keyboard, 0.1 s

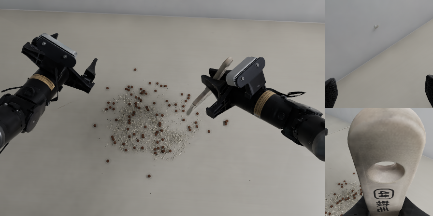R 106 617 382, -68 33 66, 71 6 70, 19. L -207 611 448, 26 36 89, 83 39 -40, 98. Camera 835, 0 90 44, 100 0 0

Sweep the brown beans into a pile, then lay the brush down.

R> d5 f4 s4 q1 l1 x19 L> a14 r3 s3 k2 q2
